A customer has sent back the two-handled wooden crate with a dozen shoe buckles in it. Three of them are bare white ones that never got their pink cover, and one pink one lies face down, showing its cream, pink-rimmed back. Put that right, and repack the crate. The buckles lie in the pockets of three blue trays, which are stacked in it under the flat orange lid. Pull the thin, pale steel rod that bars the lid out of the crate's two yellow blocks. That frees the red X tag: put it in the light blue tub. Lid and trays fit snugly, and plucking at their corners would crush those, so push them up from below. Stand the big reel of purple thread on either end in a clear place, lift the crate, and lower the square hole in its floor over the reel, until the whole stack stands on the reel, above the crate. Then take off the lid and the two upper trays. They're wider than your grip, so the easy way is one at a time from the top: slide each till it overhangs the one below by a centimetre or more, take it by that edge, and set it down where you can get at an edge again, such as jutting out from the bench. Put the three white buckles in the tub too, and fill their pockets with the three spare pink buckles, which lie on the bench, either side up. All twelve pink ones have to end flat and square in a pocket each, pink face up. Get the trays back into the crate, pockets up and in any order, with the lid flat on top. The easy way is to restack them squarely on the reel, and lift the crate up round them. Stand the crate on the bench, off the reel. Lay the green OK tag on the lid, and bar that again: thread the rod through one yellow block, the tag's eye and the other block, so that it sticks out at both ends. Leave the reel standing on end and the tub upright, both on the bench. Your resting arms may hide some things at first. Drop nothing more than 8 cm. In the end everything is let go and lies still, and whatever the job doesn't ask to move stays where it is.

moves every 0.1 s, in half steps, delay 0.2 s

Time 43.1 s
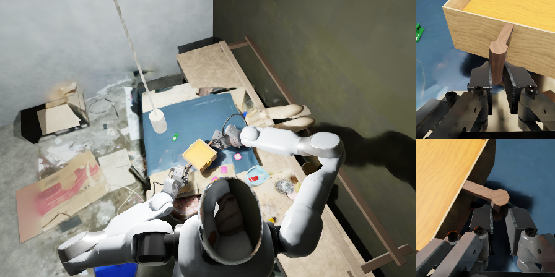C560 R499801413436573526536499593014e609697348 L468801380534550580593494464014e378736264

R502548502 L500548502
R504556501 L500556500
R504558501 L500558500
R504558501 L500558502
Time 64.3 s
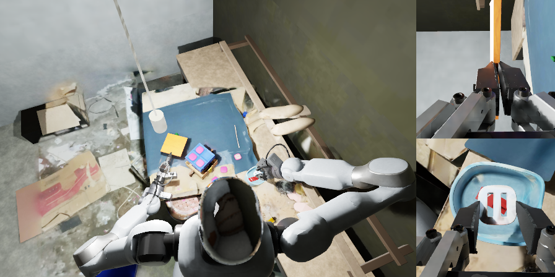C560 R562808370468590529570502571036e638674313 L445795399529498596503600501006e386749262

R490530512
R490534510
R493520507
R495516507
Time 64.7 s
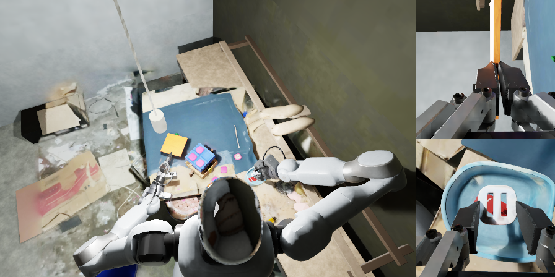C560 R561815372468590529570502571036e635677320 L445795399529498596503600501006e386749262

R493516507
R495518507
R495516505
R495514505
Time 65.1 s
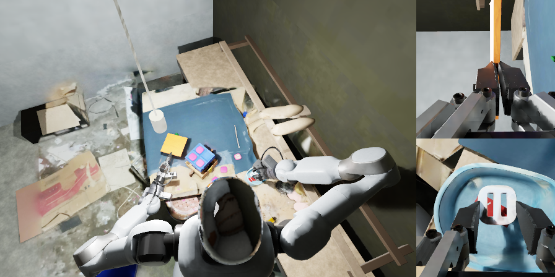C560 R560817373468590529570502571036e633678323 L445795399529498596503600501006e386749262

R493514506
R495514507
R497508505502500500514
R499502504502500500510
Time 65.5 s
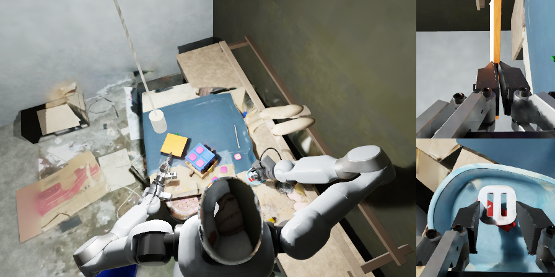C560 R559820374468590528570502571036e632680325 L445795399529498596503600501006e386749262

R496500501500500500508
R496500499
hold
hold
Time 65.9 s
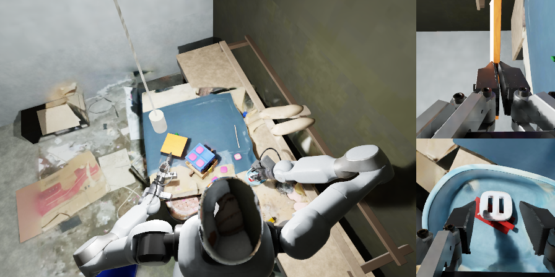C560 R559820374468590529570502571045e632679325 L445795399529498596503600501006e386749262

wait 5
R507460494
R514418489
R500420508507508505525
R484444522512514508525
R472474534514520509518
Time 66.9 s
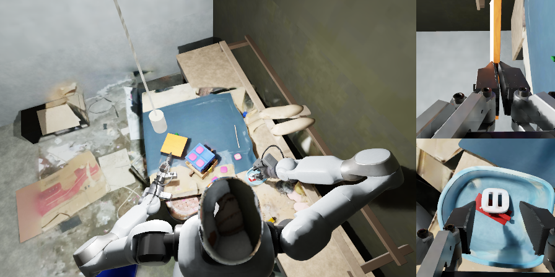C560 R560810374468590531572501570051e635677320 L445795399529498596503600501006e386749262

R463488550518526511505
R459502551518526509500
R457508548516526509500
R460512547516524509500
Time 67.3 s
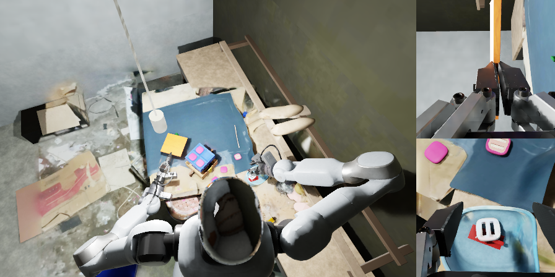C560 R555806383470583547583498556070e634680321 L445795399529498596503600501006e386749262

R468516541514520507500e475546540
R476516531509516506500e480542531
R481514526509512506500
R486514521507510505500
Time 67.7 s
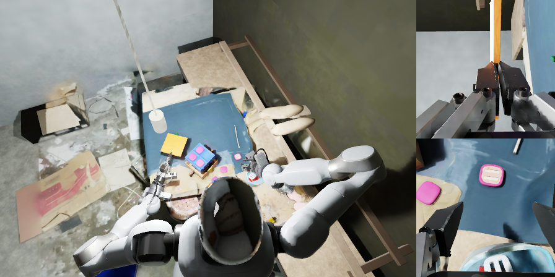C560 R548809391473576559590498543070e629687330 L445795399529498596503600501006e386749262

R489514516505508503500
R491510516504508501500
R495508513504506501500
R494508511505504503500
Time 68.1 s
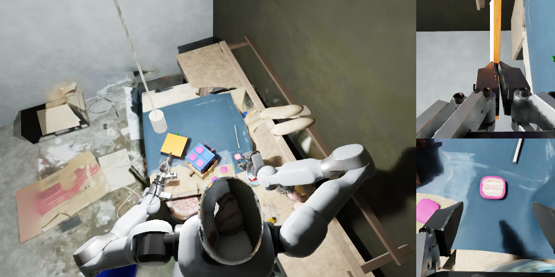C560 R545811395476573564593499537070e626692334 L445795399529498596503600501006e386749262

R495508513504506501500
R495508513504506501500
R494504509
R501504504
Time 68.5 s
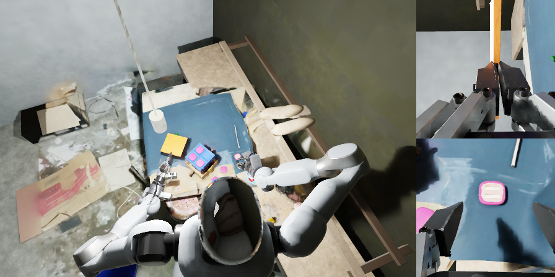C560 R543812397477571567594499533070e624695336 L445795399529498596503600501006e386749262

hold
hold
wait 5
R495520515500500502487
R490542531501500504487
